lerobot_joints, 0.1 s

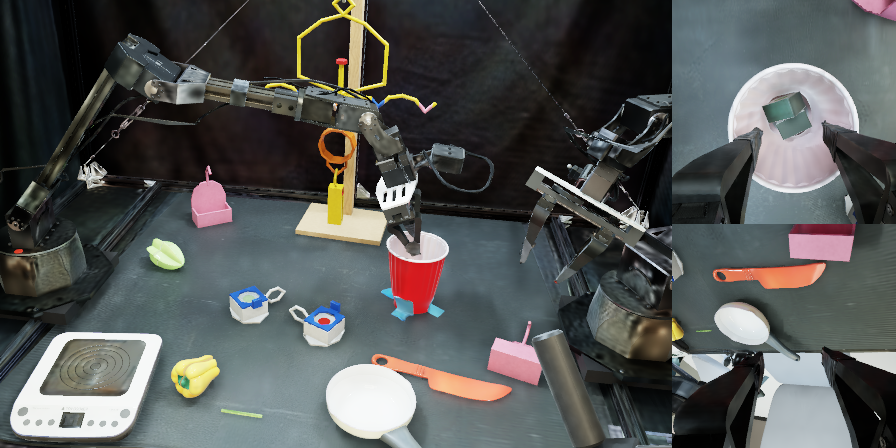R joints 23 -55 54 0 64 134, -83 -293 190, -18 40 -90, -37 -87 -32, 43. L joints 9 36 -26 -4 55 9, 80 -133 118, 0 -43 -90, -100 0 0, 45. Camera -808 -98 618, 88 9 -47, 12 -99 4
{"right_j1.pos": 23.2, "right_j2.pos": -55.0, "right_j3.pos": 53.6, "right_j4.pos": 0.2, "right_j5.pos": 63.8, "right_j6.pos": 133.9, "right_grip.pos": 68, "left_j1.pos": 9.0, "left_j2.pos": 35.5, "left_j3.pos": -26.5, "left_j4.pos": -4.0, "left_j5.pos": 55.0, "left_j6.pos": 9.3, "left_grip.pos": 71}

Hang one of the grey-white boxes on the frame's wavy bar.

{"right_j1.pos": 23.2, "right_j2.pos": -55.0, "right_j3.pos": 53.6, "right_j4.pos": 0.2, "right_j5.pos": 63.8, "right_j6.pos": 133.9, "right_grip.pos": 69, "left_j1.pos": 9.0, "left_j2.pos": 31.7, "left_j3.pos": -24.8, "left_j4.pos": -4.0, "left_j5.pos": 56.8, "left_j6.pos": 9.2, "left_grip.pos": 71}
